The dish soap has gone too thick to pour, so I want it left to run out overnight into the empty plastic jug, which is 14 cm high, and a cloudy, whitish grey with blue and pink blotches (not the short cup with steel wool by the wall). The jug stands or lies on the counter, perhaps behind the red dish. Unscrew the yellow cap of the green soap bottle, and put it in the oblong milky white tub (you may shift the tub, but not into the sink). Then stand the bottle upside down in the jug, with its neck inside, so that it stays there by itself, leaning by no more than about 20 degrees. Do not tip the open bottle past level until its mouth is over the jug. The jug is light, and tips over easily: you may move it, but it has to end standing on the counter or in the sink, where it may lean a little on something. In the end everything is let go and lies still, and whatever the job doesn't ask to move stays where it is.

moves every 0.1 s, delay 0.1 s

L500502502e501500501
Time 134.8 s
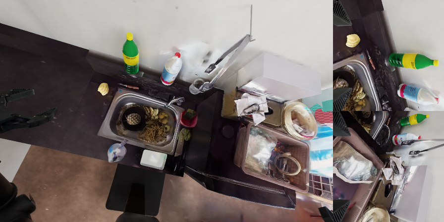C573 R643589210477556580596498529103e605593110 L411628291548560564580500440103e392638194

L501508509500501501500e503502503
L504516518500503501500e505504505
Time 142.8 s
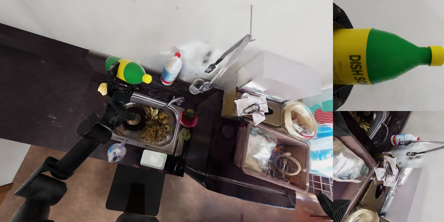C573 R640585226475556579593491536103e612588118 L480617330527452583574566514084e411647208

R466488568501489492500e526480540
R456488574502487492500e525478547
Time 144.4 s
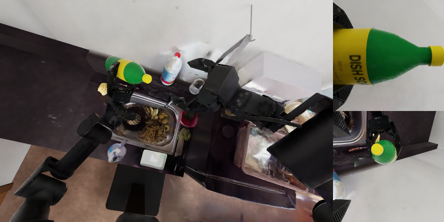C573 R515590301444559558542460581103e609560205 L480616330527452583574566514084e411647208

R461512494500496499500e484498518
R478508496e490499511
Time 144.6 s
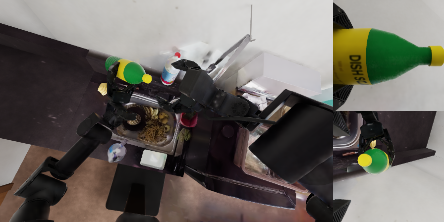C573 R506592300442559557540460582103e606560208 L480616330527452583574566514084e411647208

R491504498e496500504
R498503499
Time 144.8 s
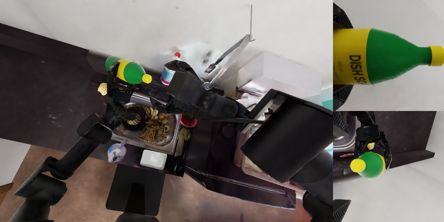C573 R504593300442559556539459583103e605559210 L480616330527452583574566514084e411647208

hold
hold
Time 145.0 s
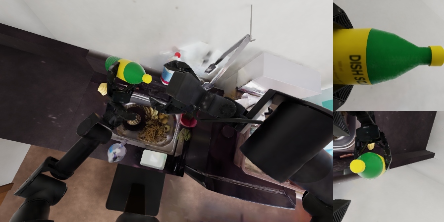C573 R504593300442559556539459583103e605559210 L480616330527452583574566514084e411647208

hold
R496505502499499500473
R493508504499499500473
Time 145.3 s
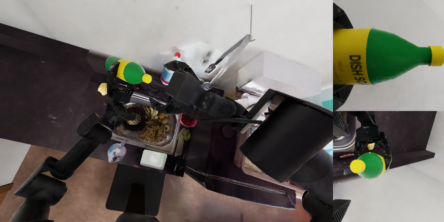C573 R504593300442559556539460583100e604560211 L480616330527452583574566514084e411647208

R492509507500500500460
R492508507500500500467
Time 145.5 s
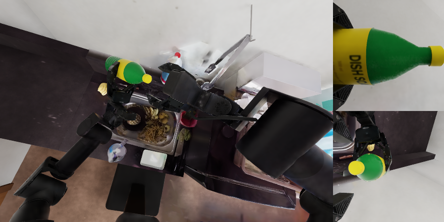C573 R502595301442560556539460583074e603560212 L480616330527452583574566514084e411647208

R491508507500500500472
R491508508500500500484
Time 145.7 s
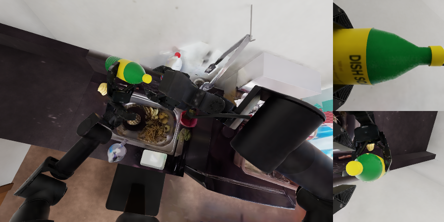C573 R500597302442560556539460583054e602561214 L480616330527452583574566514084e411647208

R492508508500500500492
R493508508
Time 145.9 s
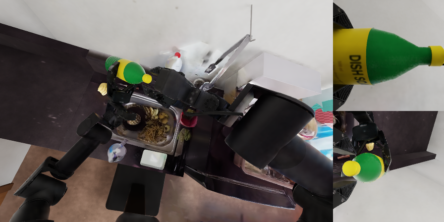C573 R499598304442560556539460583047e600561215 L480616330527452583574566514084e411647208

R495505505
R498502502500500500460
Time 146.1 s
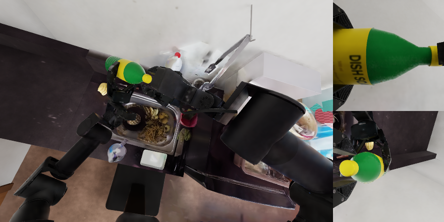C573 R497600305442560555539460583046e599562216 L480616330527452583574566514084e411647208

R500499501501500501460
R500499501501500501463
